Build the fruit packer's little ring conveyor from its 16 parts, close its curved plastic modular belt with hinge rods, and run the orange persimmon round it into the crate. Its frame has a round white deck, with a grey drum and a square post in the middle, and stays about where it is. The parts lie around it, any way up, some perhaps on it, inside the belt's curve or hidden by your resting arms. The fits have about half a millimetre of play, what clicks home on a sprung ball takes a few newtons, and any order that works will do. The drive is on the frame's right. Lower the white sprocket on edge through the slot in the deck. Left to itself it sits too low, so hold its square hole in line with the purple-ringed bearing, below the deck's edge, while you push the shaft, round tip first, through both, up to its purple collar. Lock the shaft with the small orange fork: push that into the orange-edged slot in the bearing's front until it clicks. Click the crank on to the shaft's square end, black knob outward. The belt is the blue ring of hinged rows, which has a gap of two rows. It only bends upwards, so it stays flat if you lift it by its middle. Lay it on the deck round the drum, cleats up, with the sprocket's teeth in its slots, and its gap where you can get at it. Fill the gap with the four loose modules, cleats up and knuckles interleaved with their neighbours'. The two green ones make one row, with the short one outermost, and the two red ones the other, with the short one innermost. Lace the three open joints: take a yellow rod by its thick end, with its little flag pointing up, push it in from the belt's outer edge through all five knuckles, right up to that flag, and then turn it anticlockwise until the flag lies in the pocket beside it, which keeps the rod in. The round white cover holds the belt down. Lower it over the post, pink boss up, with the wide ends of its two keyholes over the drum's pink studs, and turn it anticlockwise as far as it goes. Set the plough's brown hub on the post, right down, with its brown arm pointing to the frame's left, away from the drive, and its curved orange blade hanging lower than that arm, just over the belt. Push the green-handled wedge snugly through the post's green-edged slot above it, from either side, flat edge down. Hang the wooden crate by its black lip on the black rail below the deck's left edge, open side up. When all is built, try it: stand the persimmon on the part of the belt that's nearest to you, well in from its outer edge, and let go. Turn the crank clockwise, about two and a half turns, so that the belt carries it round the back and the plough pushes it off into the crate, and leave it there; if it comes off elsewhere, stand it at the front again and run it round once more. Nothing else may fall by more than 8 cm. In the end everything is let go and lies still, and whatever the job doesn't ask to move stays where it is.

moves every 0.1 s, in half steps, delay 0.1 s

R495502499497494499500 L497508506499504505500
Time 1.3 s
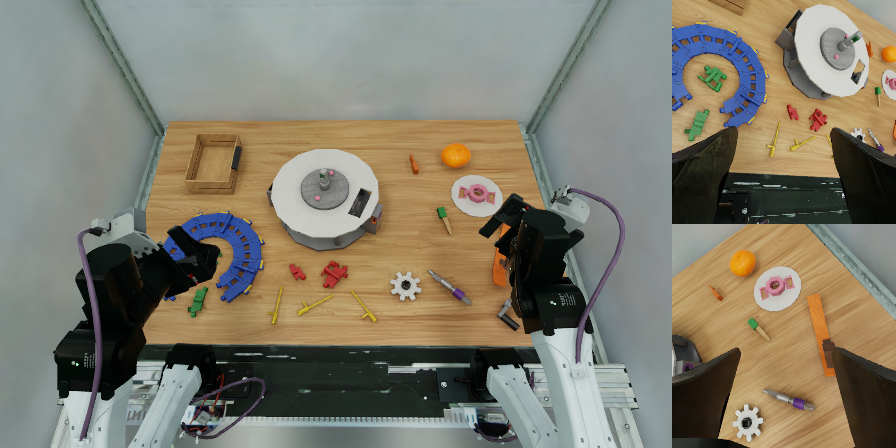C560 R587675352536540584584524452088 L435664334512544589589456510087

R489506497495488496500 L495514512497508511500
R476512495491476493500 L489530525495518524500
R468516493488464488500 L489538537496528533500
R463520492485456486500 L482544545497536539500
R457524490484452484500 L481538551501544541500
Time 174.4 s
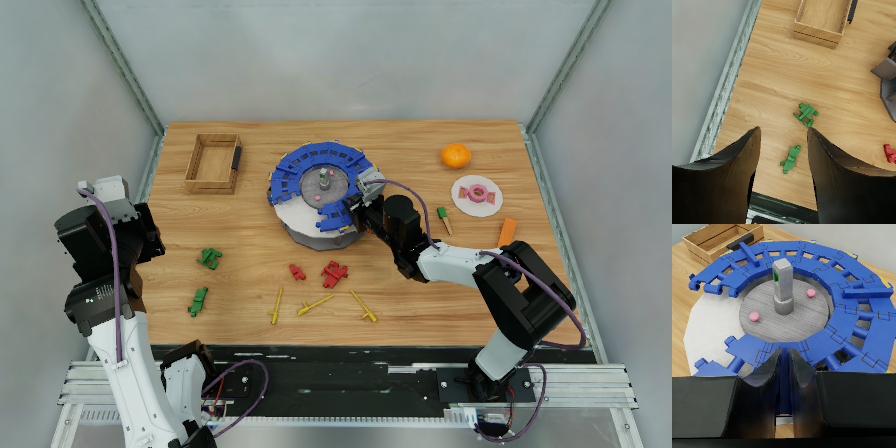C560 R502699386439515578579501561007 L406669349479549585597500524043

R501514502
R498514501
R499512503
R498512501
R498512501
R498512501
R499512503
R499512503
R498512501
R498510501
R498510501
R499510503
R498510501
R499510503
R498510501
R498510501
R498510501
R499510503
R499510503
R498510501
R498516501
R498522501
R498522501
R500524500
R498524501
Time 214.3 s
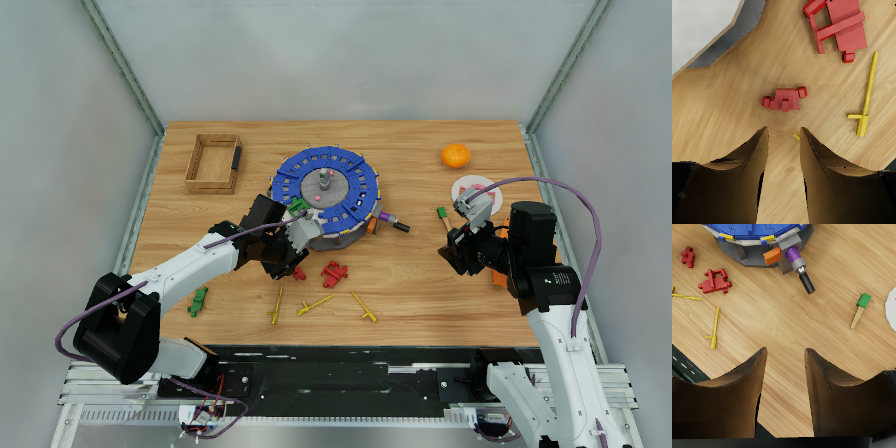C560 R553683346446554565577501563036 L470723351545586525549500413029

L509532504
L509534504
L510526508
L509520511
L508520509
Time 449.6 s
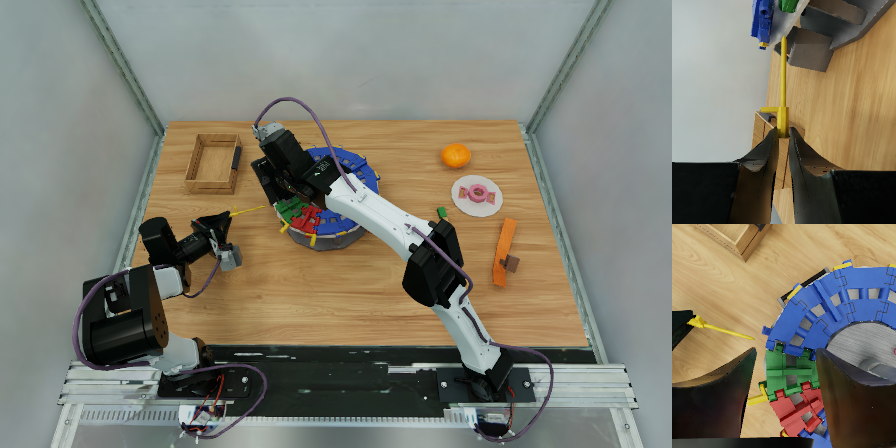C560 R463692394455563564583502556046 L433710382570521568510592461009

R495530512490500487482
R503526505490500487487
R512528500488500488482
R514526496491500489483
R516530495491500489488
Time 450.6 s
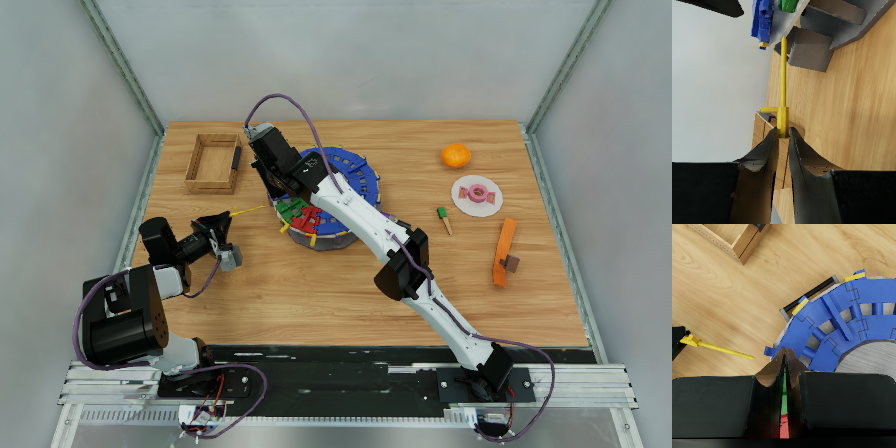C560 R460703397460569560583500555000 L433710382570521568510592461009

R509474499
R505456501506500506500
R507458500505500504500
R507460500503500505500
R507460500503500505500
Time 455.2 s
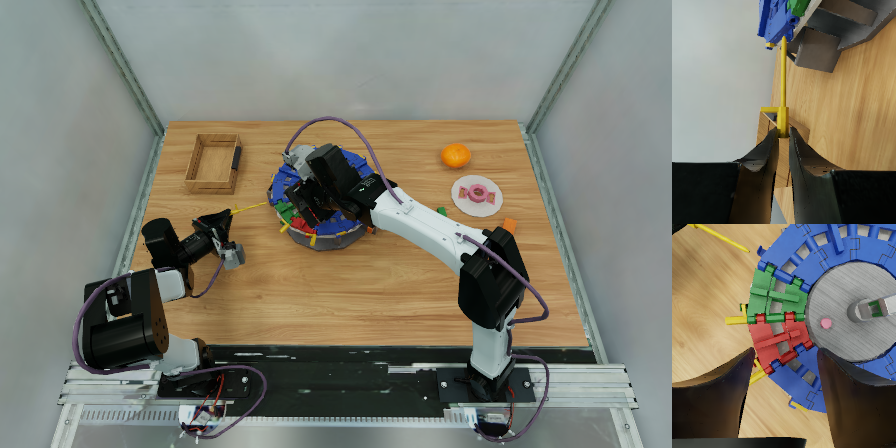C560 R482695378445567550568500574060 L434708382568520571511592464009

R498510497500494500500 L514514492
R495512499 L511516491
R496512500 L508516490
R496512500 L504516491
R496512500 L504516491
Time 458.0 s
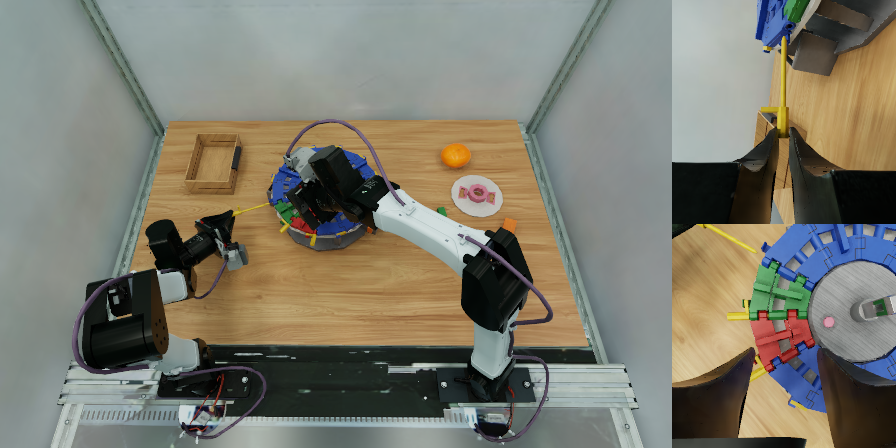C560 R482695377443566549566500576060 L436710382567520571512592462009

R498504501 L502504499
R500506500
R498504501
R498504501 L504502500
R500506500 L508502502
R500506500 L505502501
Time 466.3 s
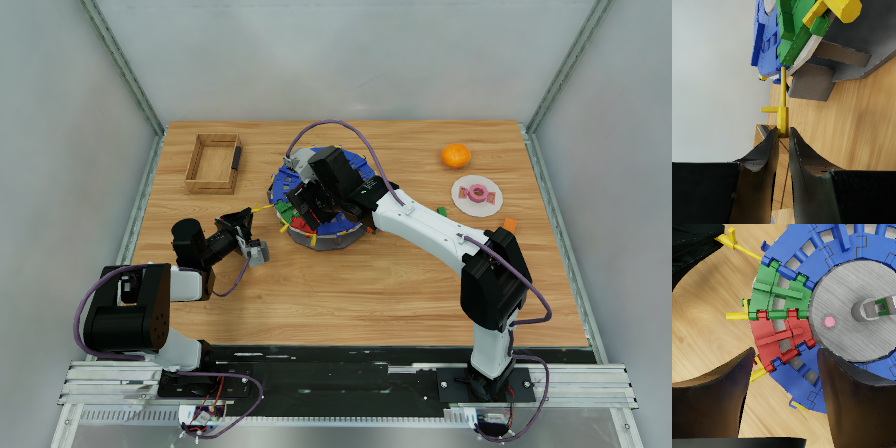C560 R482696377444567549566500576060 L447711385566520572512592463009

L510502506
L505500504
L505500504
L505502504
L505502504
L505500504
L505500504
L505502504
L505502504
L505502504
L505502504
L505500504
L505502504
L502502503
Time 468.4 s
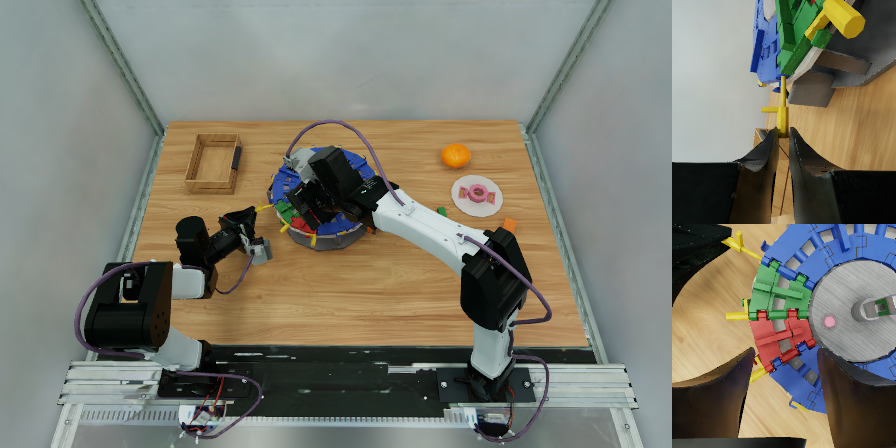C560 R482696377444567549566500576060 L449711386567520571512592463009

L516502507
L516502507
L515500505
L515502505
L515502505
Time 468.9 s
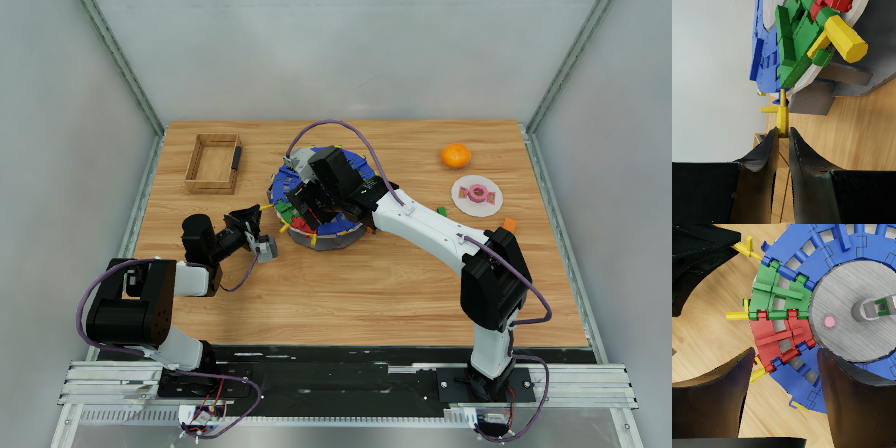C560 R482696377444567549566500576060 L452710387567521571512592462009

L516500507
L516502507
L516502507
L511502503
L505502501
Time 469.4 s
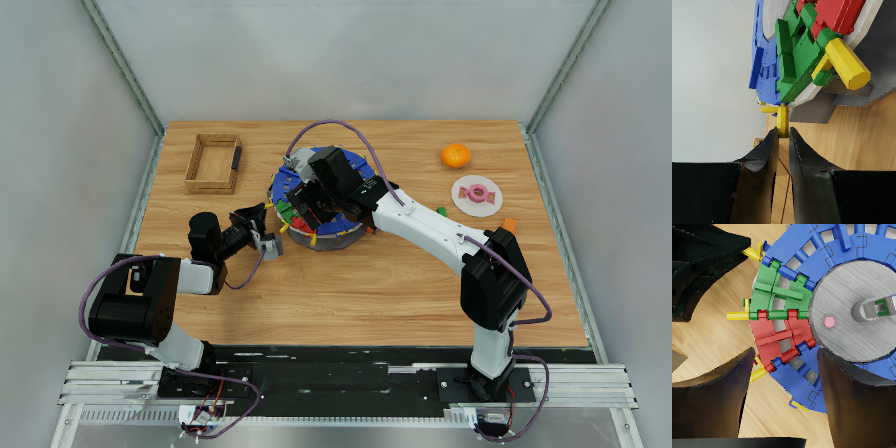C560 R482696377444567549566500576060 L455711388567520571512592462009

hold
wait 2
L502502499496500498491
L502502499493500495491
L502502499484500493491
L503502501477500493491
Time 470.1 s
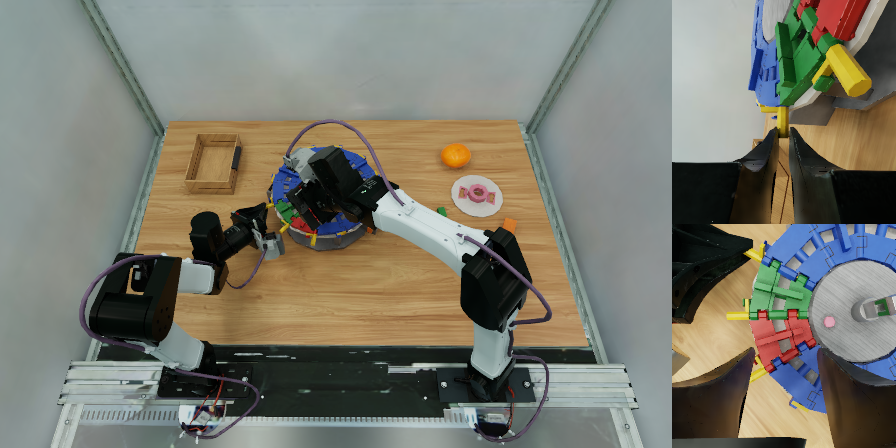C560 R482696377444567549566500576060 L455711388567521571514591461009

L503502498471502489491
L503502498465502488491
L505502497462502487491
L504502495461502485491
L505502493461502485491
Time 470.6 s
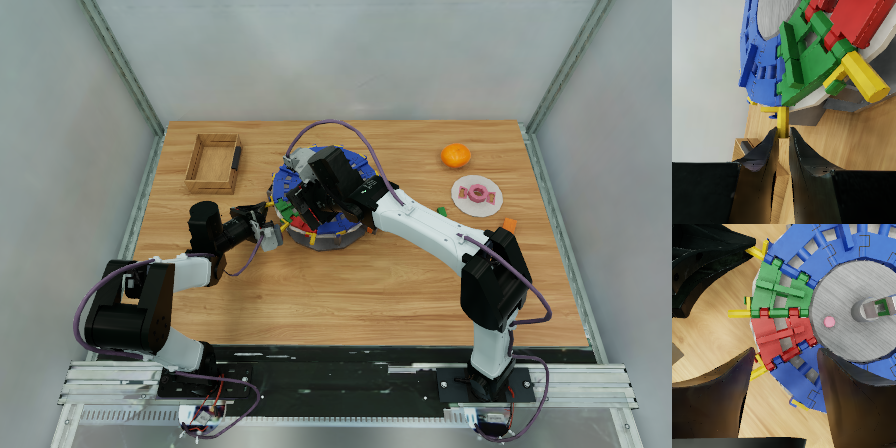C560 R482696377444567549566500576060 L455711389568529567519582446009

L507502491460504484491
L507502491459502485491
L507502491459502485491
L506502490459502485491
L507502489460502484491
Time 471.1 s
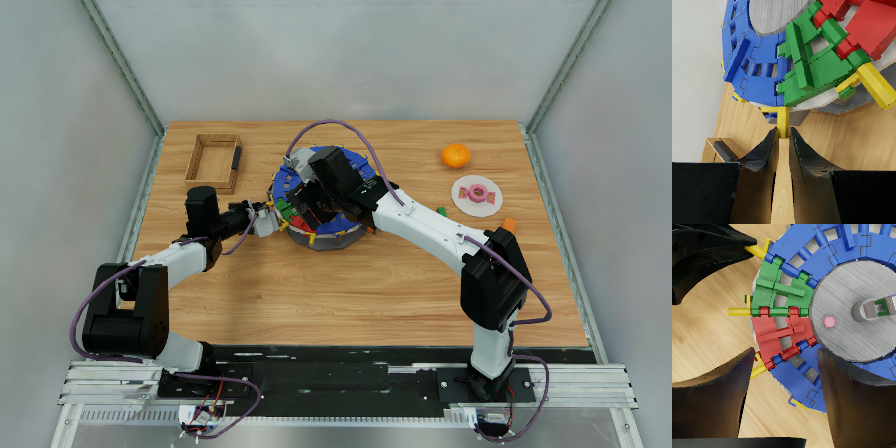C560 R482696377444567549566500576060 L455711389570538560525566429009

L507502489459504482491
L506502490461504481491
L506502490461504481491
L507502489461504481491
L507502489461502481491
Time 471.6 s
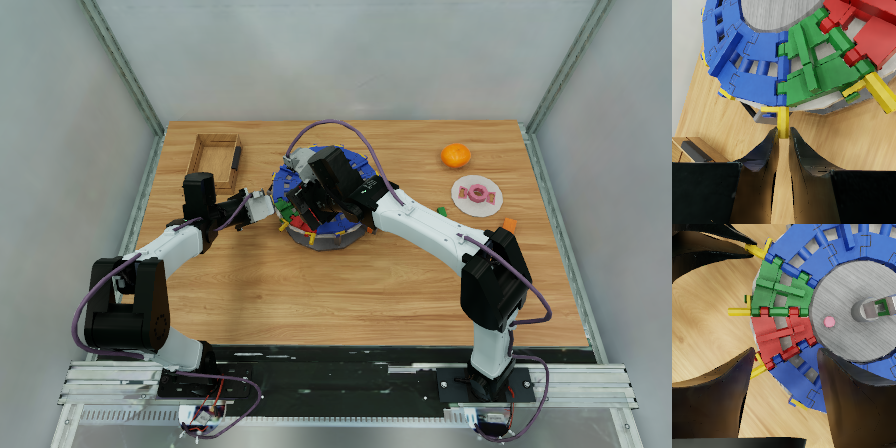C560 R482696377444567549566500576060 L455711388574545551529547417009

L507502489461502481491
L507502489461502481491
L507502489459502482491
L507502489458502480491
L507502489460502479491
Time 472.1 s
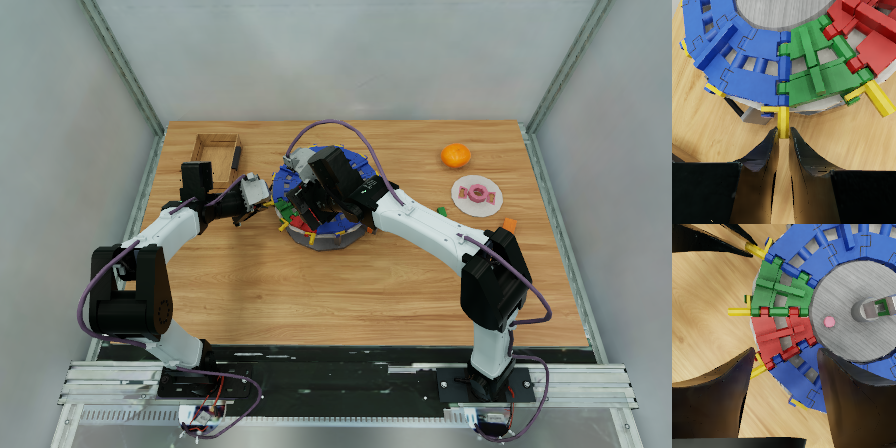C560 R482696377444567549566500576060 L455711388577549541532526409009

L507502489461502481491
L507502489461502481491
L507502489464502482491
L507502489469502483491
L507502489475500485491
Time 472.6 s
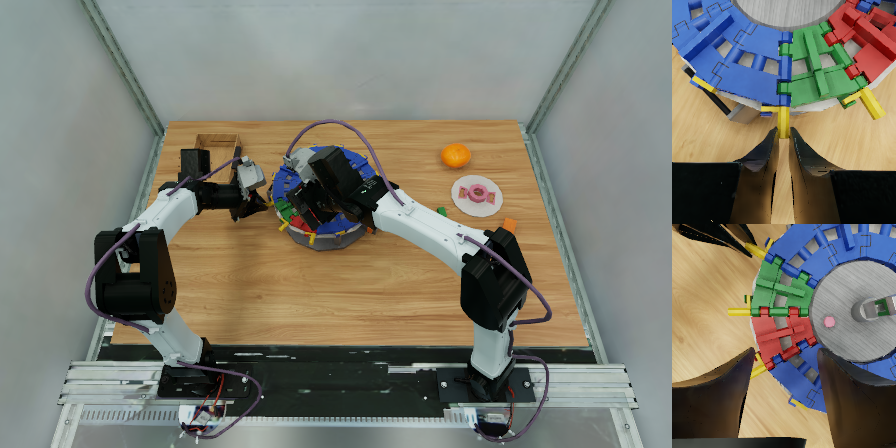C560 R482696377444567549566500576060 L456710388581550531533505406009

L507502489479500487491
L508502490484500488491
L507502491487500489491
L507502491489500490491
L507502491489502490491
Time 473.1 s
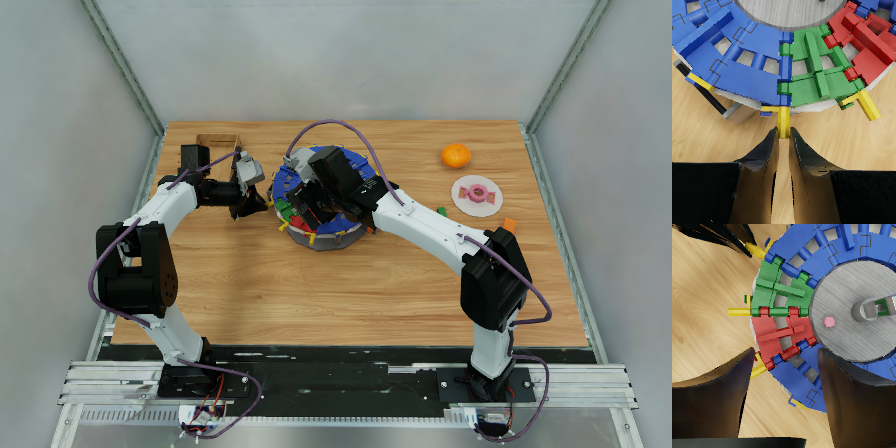C560 R482696377444567549566500576060 L456710388581551529534500406009

L507502491491502489491
L507502491491502489491
L507502491492502491491
L507502491492502491491
L504502495496500493516
L501500502499500498516
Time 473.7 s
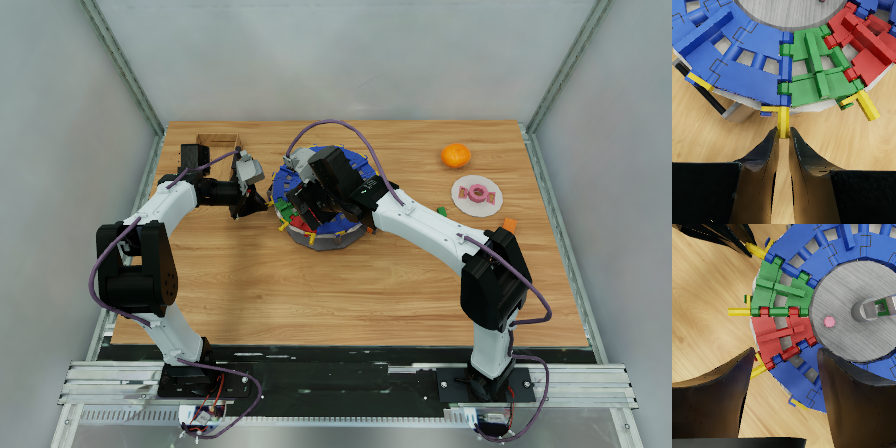C560 R482696377444567549566500576060 L456710388581551528534498406010

L500500500499500498514
hold
L501494502
L501494502
L501494502
L498494501
L498492501
L498494501
L498494501
L498494501
L498494501
L498494501
L498494501
L499494503
L501494502
L501494502
L501494502
L501494502
L501494502
L503494501
L501494502
L501494502
L501494502
L503494501
L503494501
R506490494 L496492500
R512482488 L490490499
R541472490503508501500 L474482492
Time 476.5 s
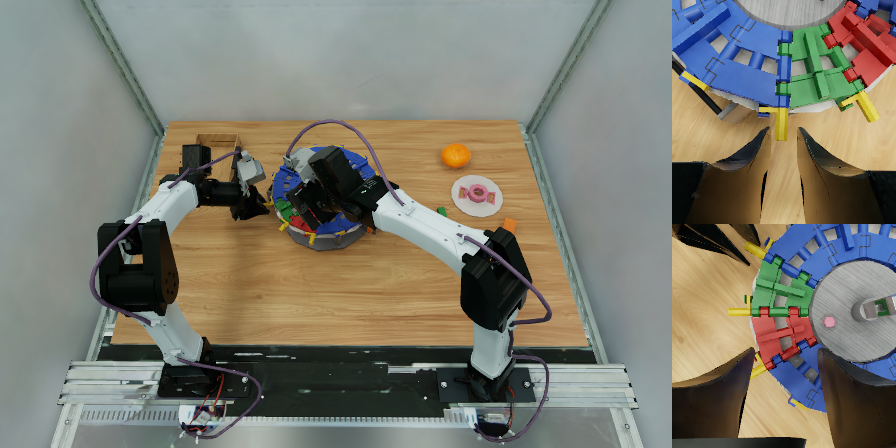C560 R482696377444567548566500576060 L456711387582551527534496406024

R568460493503516501500 L457476486
R576458495505520501500 L452470486
R589464506505528501500 L452468500504496500500
R593482513504534500500 L453468511504490502500
R599500519502538499500 L452470521502484503500
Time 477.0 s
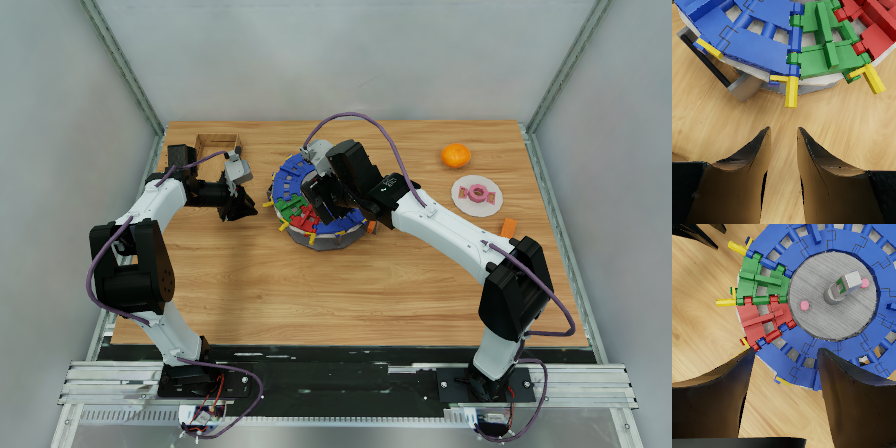C560 R493689378447564555572499569060 L447710387580553530538495408024

R604500523503542501500 L447474529503476505500
R603494526505542501500 L444482535503470505500
R598484526509542504500 L442486539500466504500
R597480527512542505500 L440486544505462504500
R598482529512542505500 L439486547505460504500
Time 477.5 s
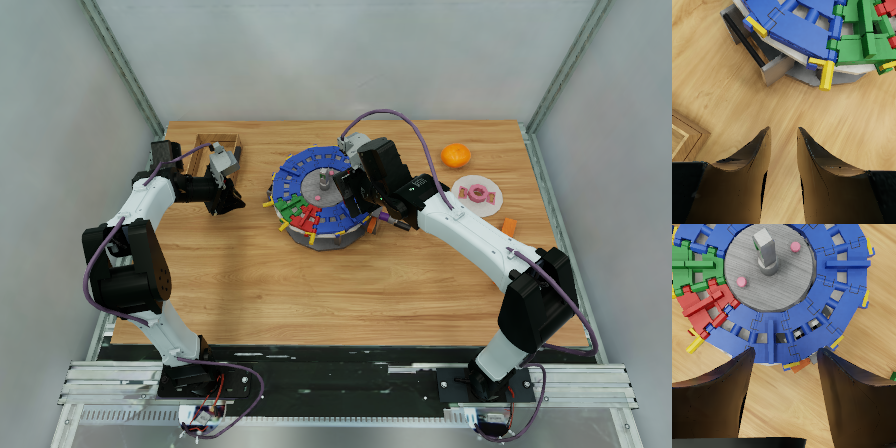C560 R512689383462565566586497552060 L439708393573554541551495414024

R597486527511542503500 L439486547505460504500
R598490529511542503500 L439490543505460504500
R600496528509542504500 L438492541505458504500
R598500526509542504500 L438494541505458504500
R597508527511542503500 L438492541505458504500
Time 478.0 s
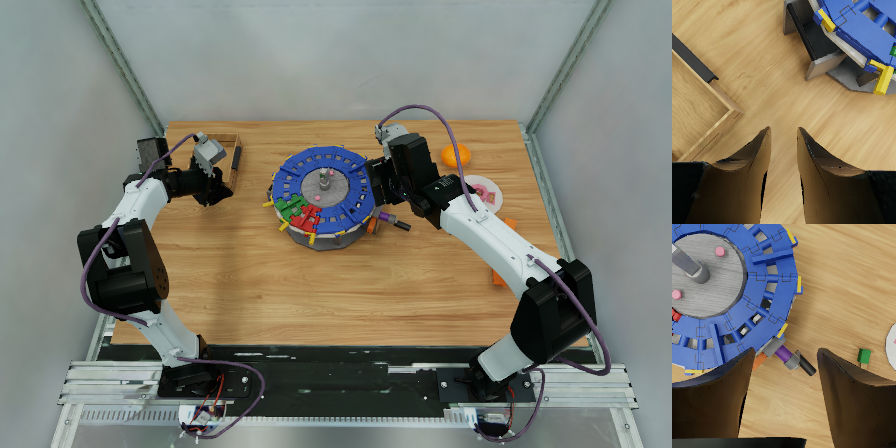C560 R530688389478562576595496531060 L430708401562555556569497428024

R593516524511542503500 L436490542505460504500
R593522524511542503500 L435492543504458502500
R568514518511532503500 L449496532504468502500
R567516519511530503505 L448498535504468502500
R567524519514530504505 L445500537504466502500
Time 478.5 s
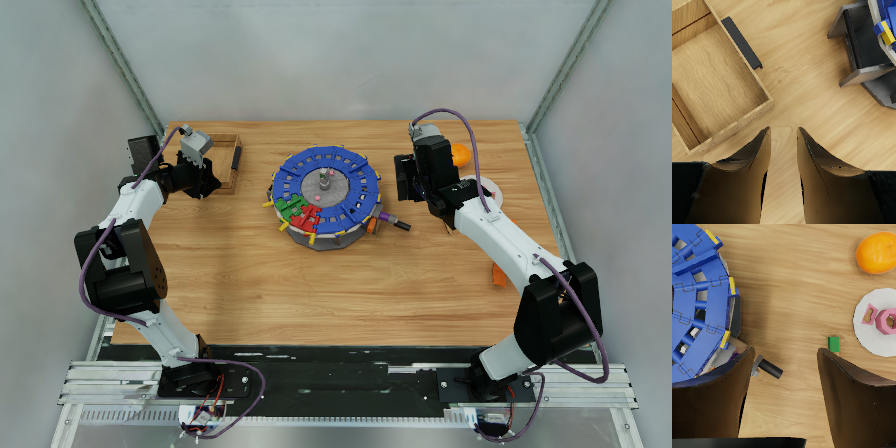C560 R545693393493560580599496512061 L422706406550555567581498442024

R579536521514534504500 L436502542504462502500
R565528515511530503500 L445502537505468504500
R562526519513530502500 L443498541505468504500
R563530524514530504500 L440492544506466506500
R577550525511534503500 L433490551507462505500
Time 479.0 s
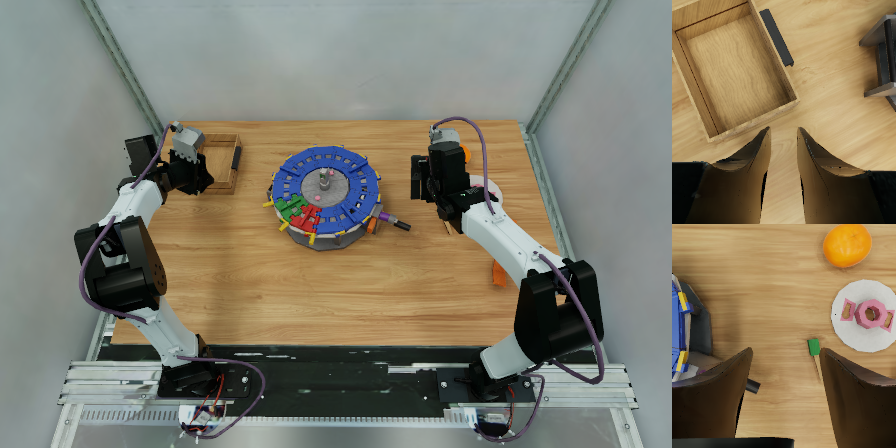C560 R556698397504556583600497497064 L416708411538556574590497456024

R566550517505530501500 L440486544507468505500
R563552516505530501506 L440490544509466504500
R563550516507530500506 L436492545512464505500
R577558520510534501505 L430498550512460505500
R565550515507530500500 L439496543512466505500
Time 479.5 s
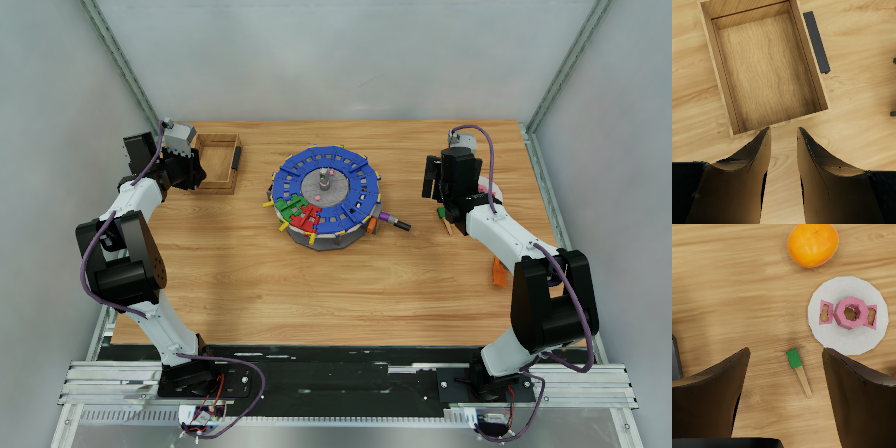C560 R568706401517554582598498481070 L408710416525556579596498471024

R565552513507530500500 L436508542514466504500
R565548515510530501500 L435516543515466503500
R575552517510534501500 L432528542517464502500
R566550510507530500500 L440530533514468501500
R557544506507528500506 L457518521511476503500
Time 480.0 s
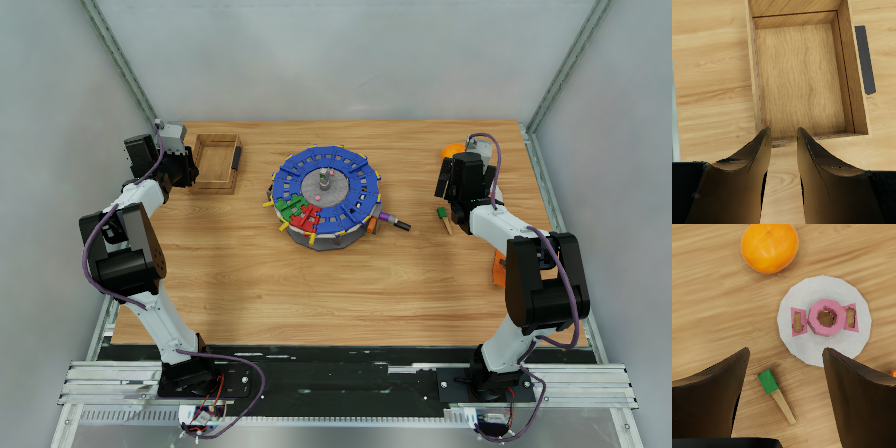C560 R581715405530553580594498466070 L400716422512553584599498487024

R547534505507524500506 L469502514511484503500
R544532504507522500500 L477494511509488504500
R542534501504520500500 L479498508506490503500
R538528498504518500500 L481502504504492502500
R531524498504518500500 L480502502504492502500
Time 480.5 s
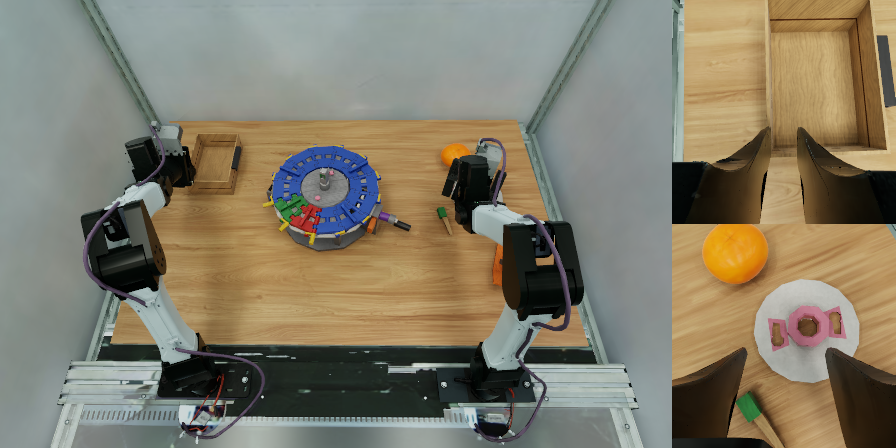C560 R587720407536551578591500458076 L399716423509551585600498491024

R529522497503516501500 L481502504504492502500
R527522496502516499500 L481502504504492502500
R527522496502516499500 L481502504505492504500
R527518498503516498500 L481502504505492504500
R522514499504514500500 L481502504505492504500
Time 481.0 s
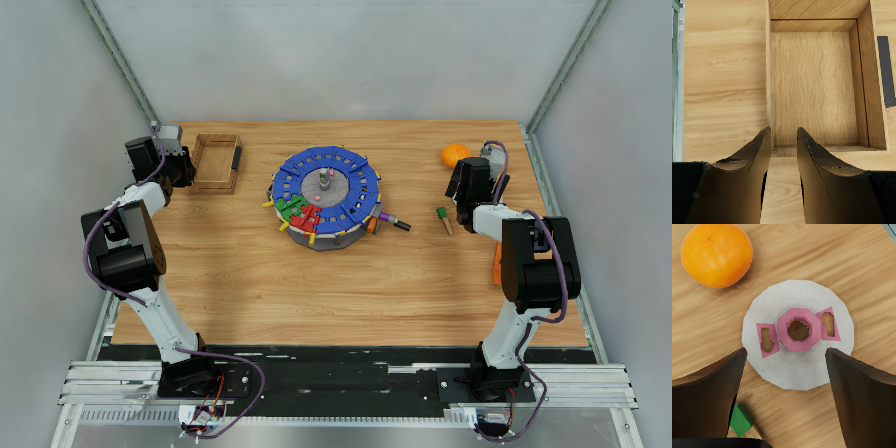C560 R590723407539551576589500454076 L399716423508551585600498492024

R518508499504512500500 L483502503504494502500
R515504498504510500500 L483504503504494502500
R514502496504510500500 L483504503504494502500
R512504497503508498500 L483504503504494502500
R511504496503508498500 L483504503504494502500
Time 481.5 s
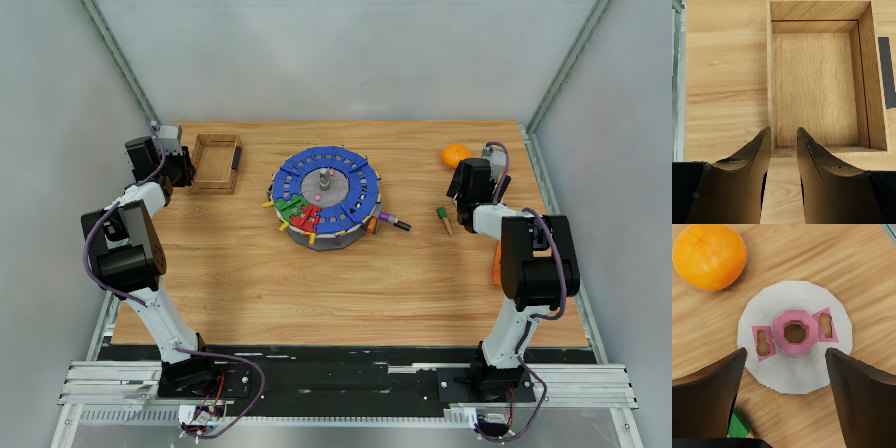C560 R591723408540551576588500453076 L399716424508551586600498492024

R511504496503508498500 L483504503504494502500
R511506496502508499500 L484504500504494502500
R512506493502508499500 L488504500
R512506493502508499500 L493504500
R512506493502508499500
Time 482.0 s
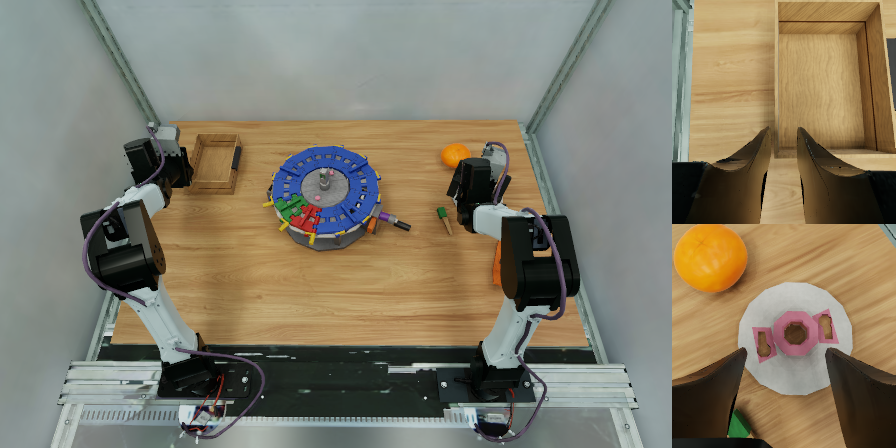C560 R591723408540550577588500453076 L397716424506550587600499494024

R510506494502508499500
R510506494502508499500
R510508494502508499500
R509508492502508499500
R508508493500508500500
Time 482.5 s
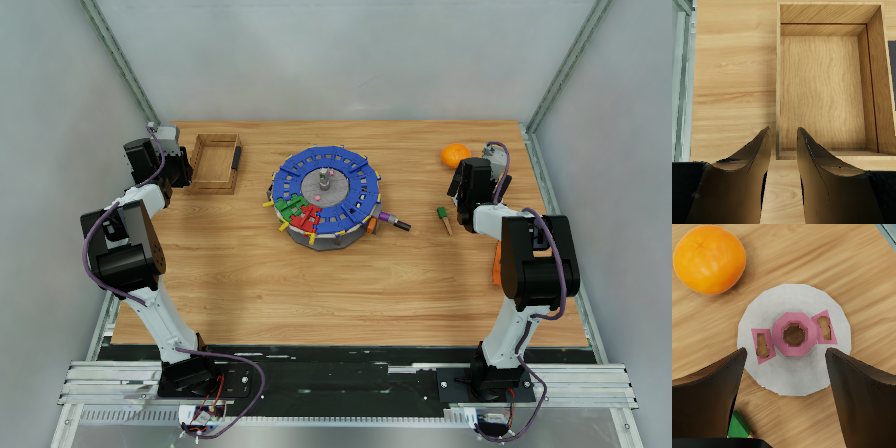C560 R591723408541549577588500453076 L397716424505549587600499494024

R508510493500506500500
R508510493500506500500
R508510493
R507510491
R507510491
R508510493
R507510491
R508510493
R508510493
R507510491
R507510491 L496498500
R507510491 L490498503
R507510491 L491508512
R508510493 L492514518
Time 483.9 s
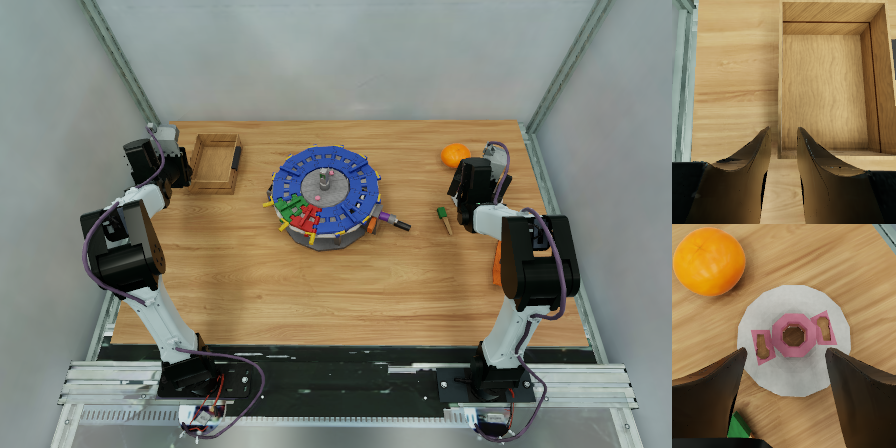C560 R591723408542549577588501452076 L395717424505550586600499495024

R507510491 L496514525
R505512493 L499500531
R505512493 L500498528
R504512491 L501500525
R504512491 L503500521
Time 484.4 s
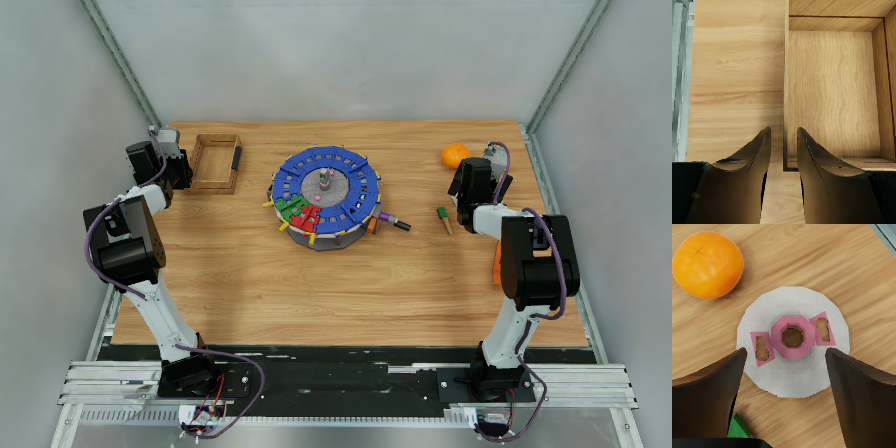C560 R592723408542549576587501451076 L395722426505550586600499495024

R502512492 L506500522
R503510494 L505502520
R503510494 L506502518
R503510494 L505500513
R503510494 L506498510
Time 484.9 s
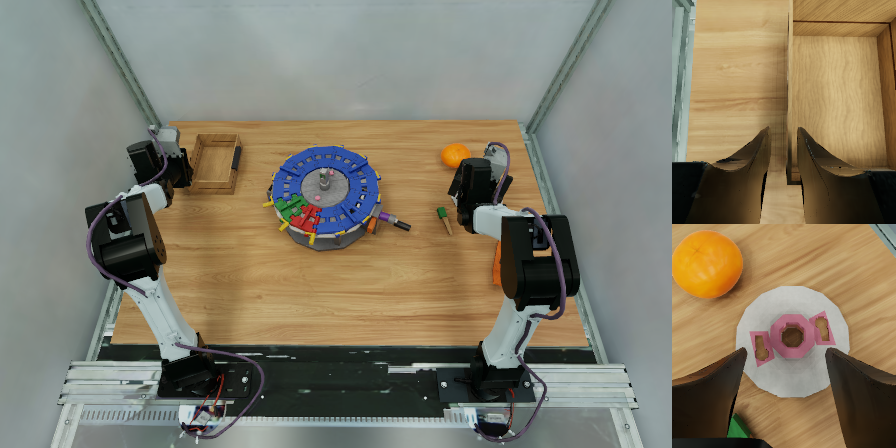C560 R592723408543549576587501451076 L394722428504549587600499496024

R503510494 L506498510
R503510494 L505498509
R501508495 L506498510
R502504496 L507496508
L508496509
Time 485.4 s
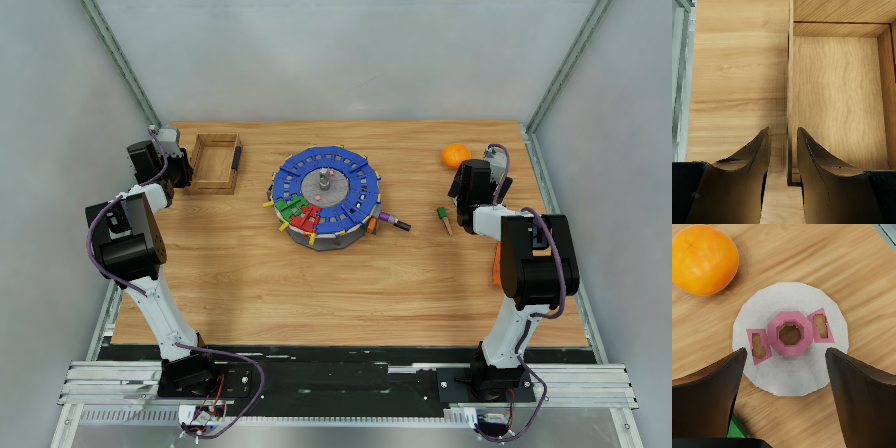C560 R592724407543549576587501450076 L394723428504549587600499496024

L507498508
L507498508
L507498508
L507498508
L507496508
L504496507
L505496504
L505494504
L505494504
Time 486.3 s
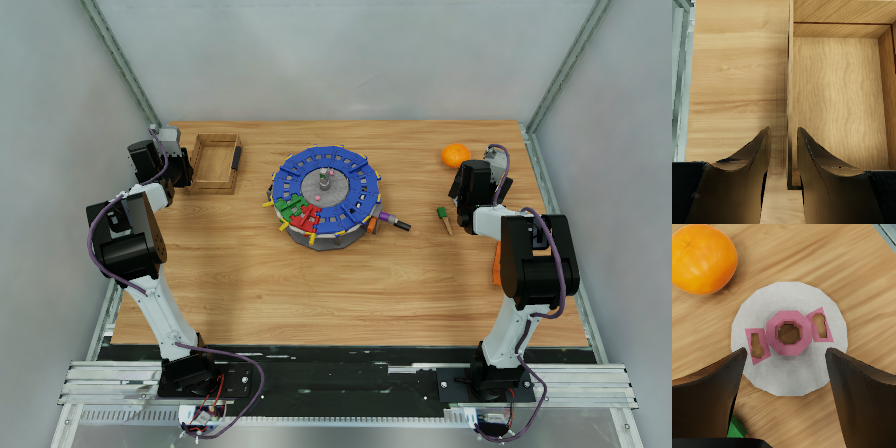C560 R592724407543549575587501450076 L394723429504549587600499496024

L505494504
L505494504
L504494502
L504494502
L504494502
L502494503
L501494502
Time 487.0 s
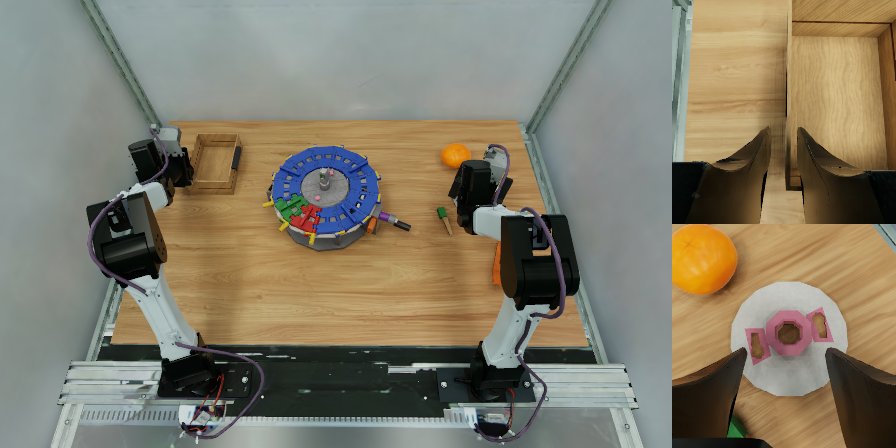C560 R592724407543549575587501450076 L394723429505550586600499496024

L501494502
L501494502
L501494502
L501494502
L501494502
L501494502
L501494502
L501494502
L501494502
L501494502
L501494502
L501494502
L501494502
L499494503
L499494503
L499496503
L500496500
hold
L500498500501500502476
